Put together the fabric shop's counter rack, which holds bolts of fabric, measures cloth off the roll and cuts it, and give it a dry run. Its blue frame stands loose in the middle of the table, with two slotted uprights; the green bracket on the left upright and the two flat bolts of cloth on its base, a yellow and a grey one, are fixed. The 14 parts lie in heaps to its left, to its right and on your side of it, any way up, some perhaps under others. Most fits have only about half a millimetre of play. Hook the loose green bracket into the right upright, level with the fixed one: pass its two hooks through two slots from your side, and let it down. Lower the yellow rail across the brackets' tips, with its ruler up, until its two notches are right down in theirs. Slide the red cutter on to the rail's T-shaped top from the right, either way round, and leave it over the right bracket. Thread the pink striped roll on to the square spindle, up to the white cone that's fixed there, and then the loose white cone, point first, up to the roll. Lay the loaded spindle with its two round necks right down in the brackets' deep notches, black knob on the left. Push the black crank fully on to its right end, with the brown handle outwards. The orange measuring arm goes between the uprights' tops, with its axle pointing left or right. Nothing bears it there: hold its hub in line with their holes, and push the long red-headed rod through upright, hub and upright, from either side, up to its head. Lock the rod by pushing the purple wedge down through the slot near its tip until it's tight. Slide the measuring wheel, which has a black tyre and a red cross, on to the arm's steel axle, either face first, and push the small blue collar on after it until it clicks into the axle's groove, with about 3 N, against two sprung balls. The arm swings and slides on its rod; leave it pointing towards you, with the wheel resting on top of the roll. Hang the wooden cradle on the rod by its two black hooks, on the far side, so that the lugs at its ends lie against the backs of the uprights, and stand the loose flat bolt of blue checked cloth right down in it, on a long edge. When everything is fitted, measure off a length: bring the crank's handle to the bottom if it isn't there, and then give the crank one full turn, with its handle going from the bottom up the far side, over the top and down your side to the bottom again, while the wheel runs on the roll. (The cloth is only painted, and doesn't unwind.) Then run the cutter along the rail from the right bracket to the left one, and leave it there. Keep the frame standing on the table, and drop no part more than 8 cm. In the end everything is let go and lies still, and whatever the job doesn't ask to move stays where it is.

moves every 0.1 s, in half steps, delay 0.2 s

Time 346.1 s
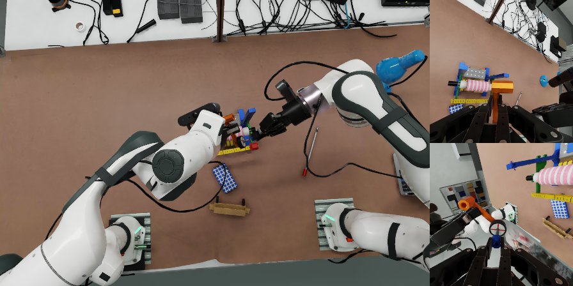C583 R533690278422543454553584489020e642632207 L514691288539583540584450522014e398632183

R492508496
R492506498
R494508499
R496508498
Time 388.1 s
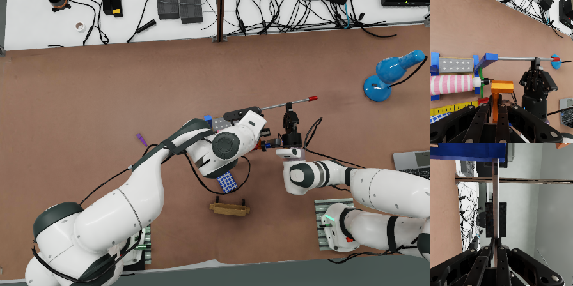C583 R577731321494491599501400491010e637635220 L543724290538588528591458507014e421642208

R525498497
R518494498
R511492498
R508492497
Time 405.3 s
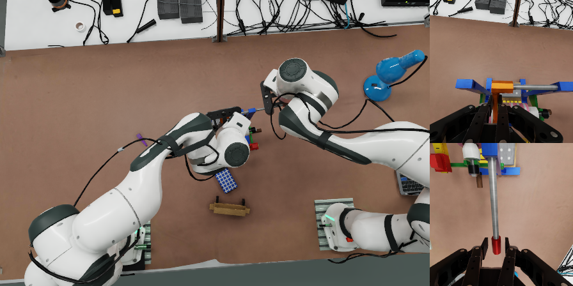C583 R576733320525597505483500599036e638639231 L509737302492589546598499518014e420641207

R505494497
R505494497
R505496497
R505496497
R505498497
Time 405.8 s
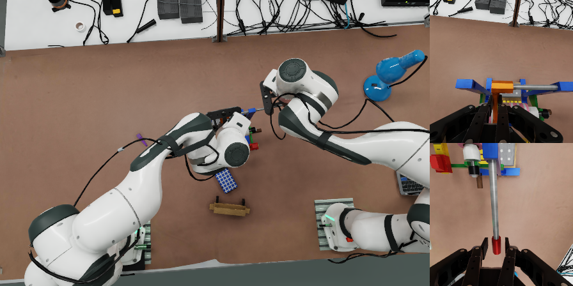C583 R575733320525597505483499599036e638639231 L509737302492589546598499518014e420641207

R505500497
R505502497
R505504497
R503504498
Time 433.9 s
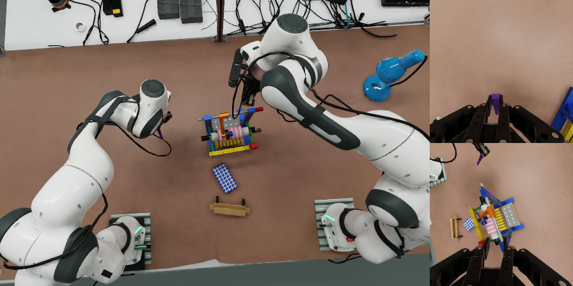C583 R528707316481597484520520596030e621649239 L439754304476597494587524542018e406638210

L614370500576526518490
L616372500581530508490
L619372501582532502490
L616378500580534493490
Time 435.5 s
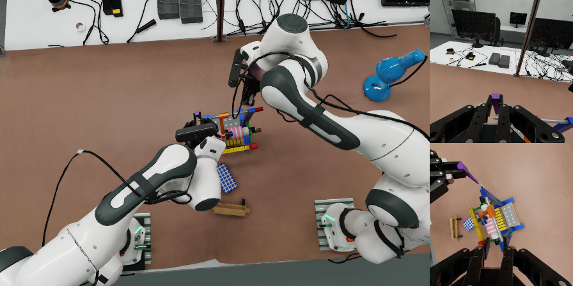C583 R528707316481597484520520596030e621649239 L486709305489552585598493517018e400633187

L517508503
L514508503
L509508503
L504504502
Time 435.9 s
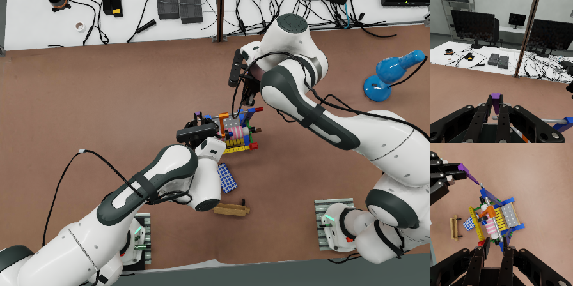C583 R528707316481597484520520596030e621649239 L487710305490551586598492516018e401633187

hold
L501496502
L501494502
L501494502
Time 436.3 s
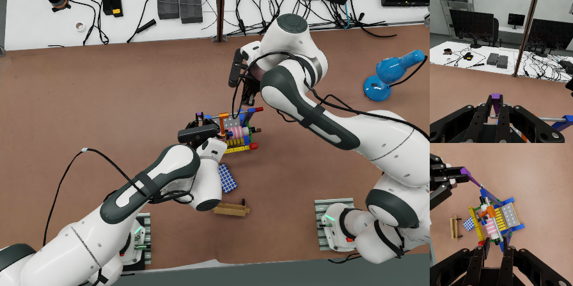C583 R528707316481597484520520596030e621649239 L488711305490550586598492516018e401633188

L501494502
L499496503
hold
hold
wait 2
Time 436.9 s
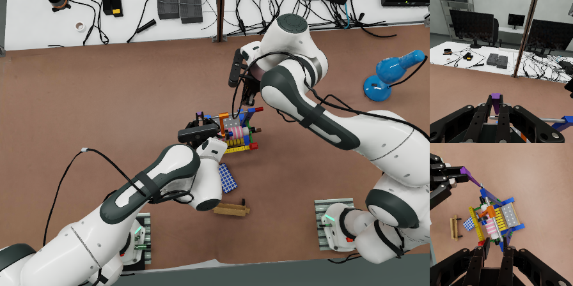C583 R528707316481597484520520596030e621649239 L488711305490550586598492516018e401633188

hold
L502502499501502502490
L503504498
L503510498
L502514496
L502518496
L502520496
L502520496
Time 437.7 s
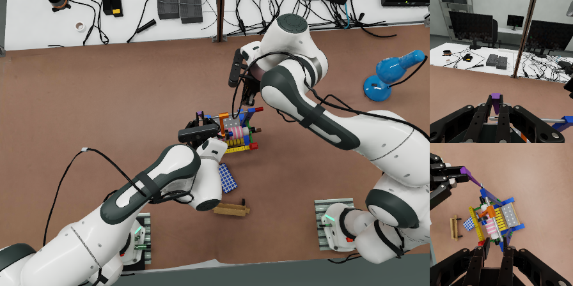C583 R528707316481597484520520596030e621649239 L488710305491549586599493515018e402633188

L502520499
L502518496
L501514494
L500512493
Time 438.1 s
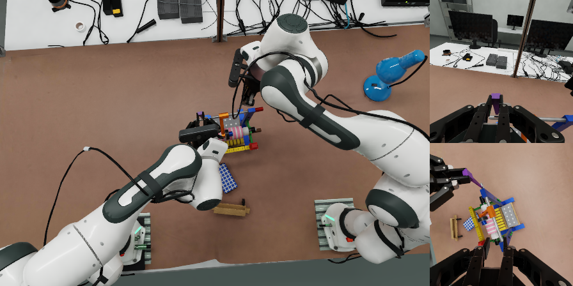C583 R528707316481597484520520596030e621649239 L488712306491549586599493515018e402633189

L497512492
L497512495
L494512499
L496512498
L499514498
L499514496
L501514494
L500514493
L497512492
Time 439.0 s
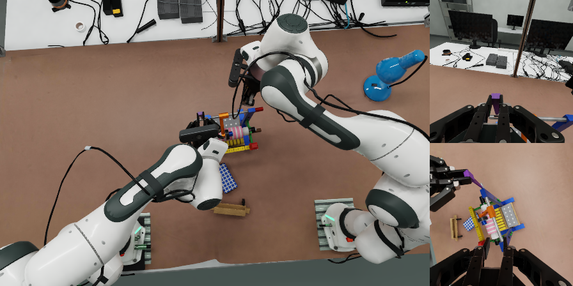C583 R528707316481597484520520596030e621649239 L488713306491549586599493515018e403633189

L497512495
L495512496
L495514496
L497516495
L498518494
L498520494
L498518494
L498516494
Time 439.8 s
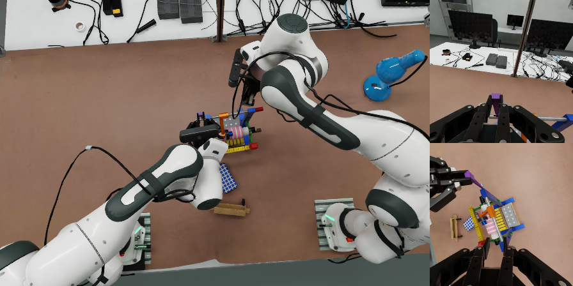C583 R528707316481597484520520596030e621649239 L489713306491549586599493515018e403633189

L498512494
L498512494
L498512494
L498512494
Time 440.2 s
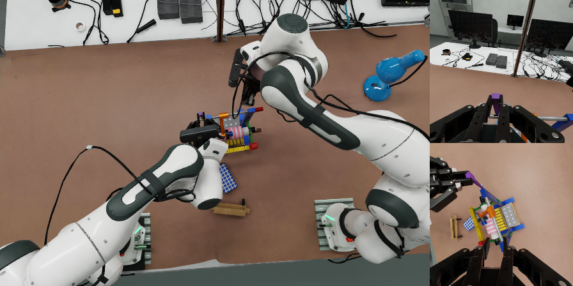C583 R528707316481597484520520596030e621649239 L489714306491549587599493515018e403633190

L498512494
L498512494
L498512494
L498512494
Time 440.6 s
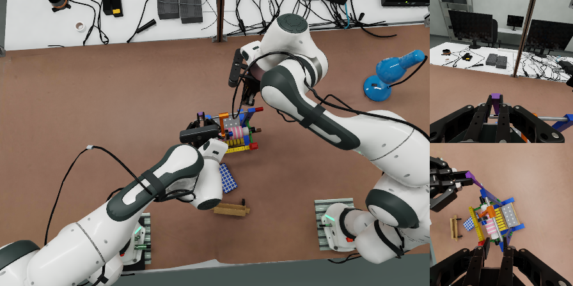C583 R528707316481597484520520596030e621650239 L489714306491549587599492515018e403633190

L498512494
L498510494
L499506498
L502492503
L505482507
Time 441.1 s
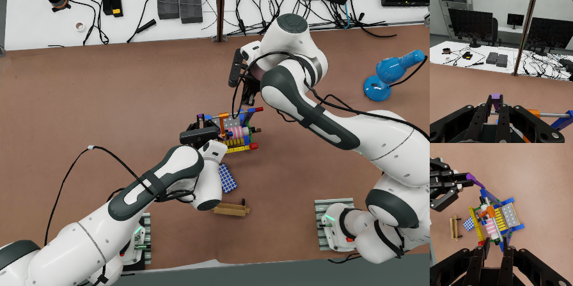C583 R528707316481597484520520596030e621650239 L488716305491550586599493515018e403633190

L505480507
L505480507
L502482506
L501486504
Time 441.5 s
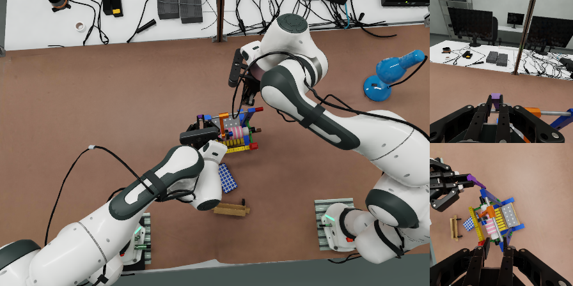C583 R528707316481597484520520596030e621650239 L488718304491550586599493515018e403633190

L498492504
L497494502
L498494501
L497496499
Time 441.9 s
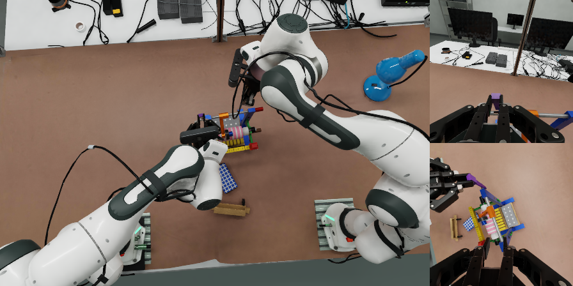C583 R528707316481597484520520596030e621650239 L489716305491550586599492515018e403633190

L497496499
hold
L496500498
L495502496
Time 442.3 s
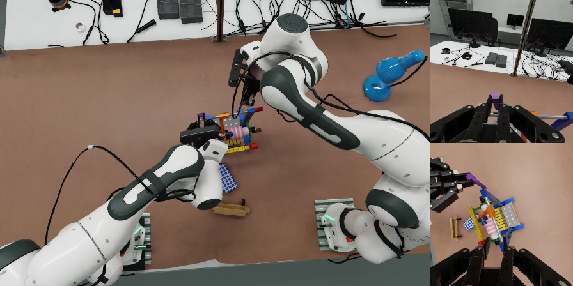C583 R528707316481597484520520596030e621650239 L489715305491550586599492515018e403633190

L495502496
L494508495
L493514493
L493514490498500501490
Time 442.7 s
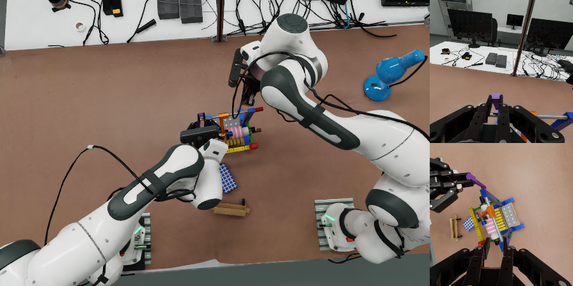C583 R528707316481597484520520596030e621650239 L489715305491549586599492515018e403633190

L492514488
L493504490
L493494490
L494488492
L494482492
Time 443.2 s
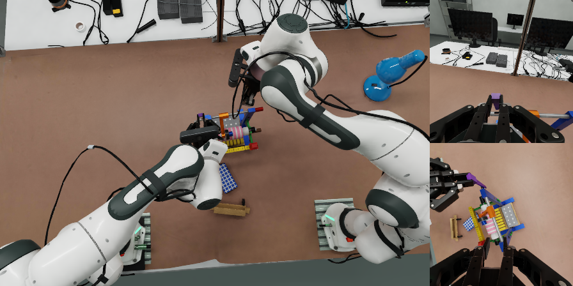C583 R528707316481597484520520596030e621650239 L488716305491550586599493515018e403633190

L495484493496500501490
L495486493493500500490
L498492497488500501490
L501494502486500500490
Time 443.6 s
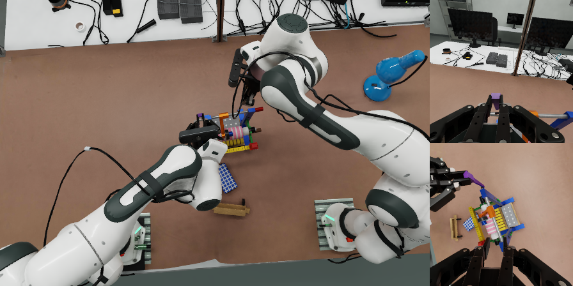C583 R528707316481597484520520596030e621650239 L488714304491551586599493515018e402633189

L503496505484500499490
L504496509484500499490
L504498509483500497490
L507500510483502497490
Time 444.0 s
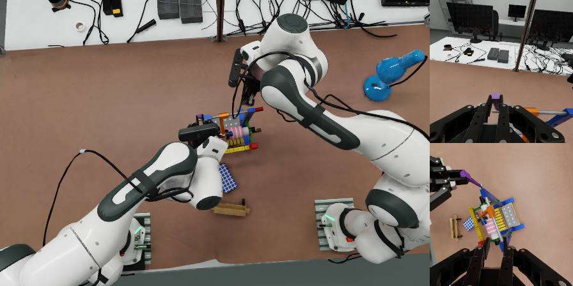C583 R528707316481597484520520596030e621650240 L488713303490556582599495516018e401633188

L507500510488502496490
L508502509493502497490
L508504509
L507504507
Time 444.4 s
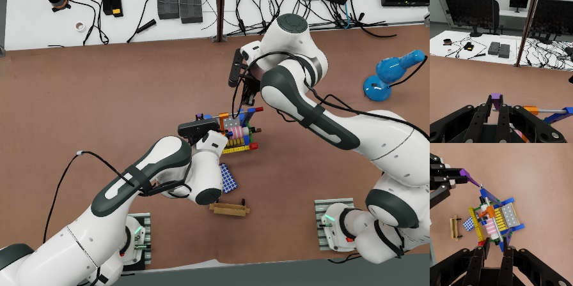C583 R528707316481597484520520596030e621650240 L487712304490563577599496516018e401633188

L507506507
L507506507
L505506507
L505506504
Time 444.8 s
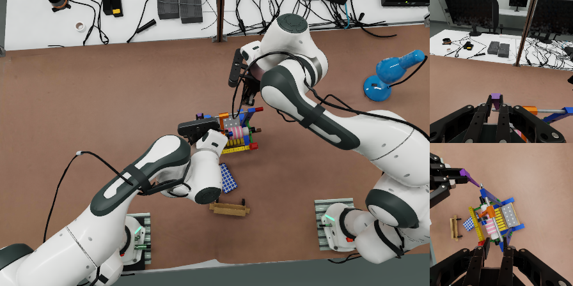C583 R528707316481597484520520596030e621650240 L488712304490563577599496516018e401633188

L505506504
L506504501
L506502501
hold
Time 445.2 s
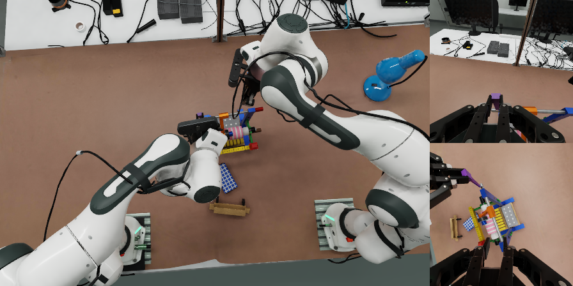C583 R528707316481597484520520596030e621650240 L488712304491564577599495516018e401633189

hold
hold
hold
hold
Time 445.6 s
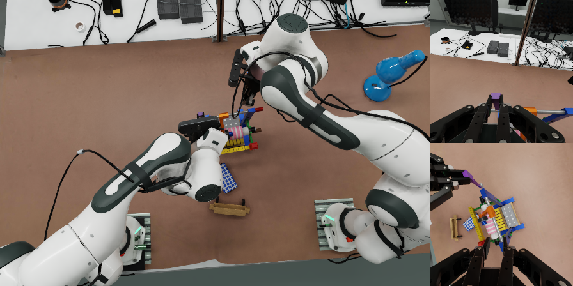C583 R528707316481597484520520596030e621650240 L489713305491564576599495516018e402633189

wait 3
L494500502502498499490
L491500501503496498490
L491502501505496497490
L491504501505496497490
L494506502505496497490
L495508503505496497490
L497508502
L498506501
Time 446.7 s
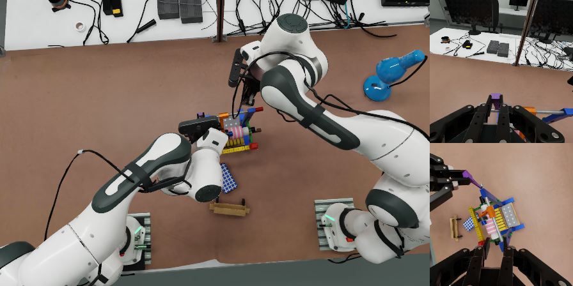C583 R528707316481597484520520596030e621650240 L489713305491564576598494516018e402633189

L497506499
L495504496
L493504497
L491504497
